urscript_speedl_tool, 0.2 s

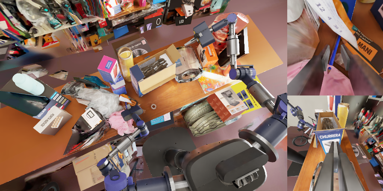R 297 1060 689, -82 49 -29, -34 0 94, 0. L -142 1444 342, -39 72 58, 88 11 46, 24. Camera 1472, 0 96 29, 100 0 0

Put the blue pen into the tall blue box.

speedl(in_tool([0.000, 0.000, 0.000, 0.00, 0.00, 0.00]), a=5) # right
rq_move(255) # right
speedl(in_tool([0.000, 0.000, 0.000, 0.00, 0.00, 0.00]), a=5) # left
rq_move(192) # left
